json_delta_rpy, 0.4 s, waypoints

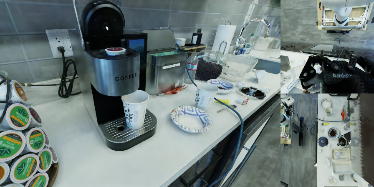R 250 -26 324, -9 -23 -97, -5 97 -22, 88. Camera 338 618 373, 72 -48 -49, -55 -84 2

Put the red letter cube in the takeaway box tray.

{"arm": {"position": {"x": 26.4, "y": -9.7, "z": -21.4}, "grip": 0.92}}
